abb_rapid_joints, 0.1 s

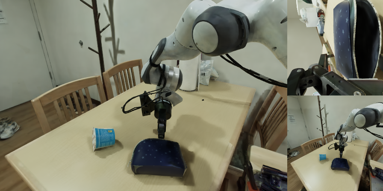R joints -12 49 -21 -96 45 75 104, 448 -73 76, -35 86 -38, 15 -34 -93, 87. Camera 229 396 538, 47 -76 -46, -85 -52 -2
MoveAbsJ [-12.0,48.9,-20.8,-96.3,45.5,74.7,104.4], vmax, fine, tool0;
g_MoveTo 87.5;

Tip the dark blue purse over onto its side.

MoveAbsJ [-15.3,52.6,-21.2,-87.5,44.3,69.6,106.1], vmax, fine, tool0;
g_MoveTo 87.8;
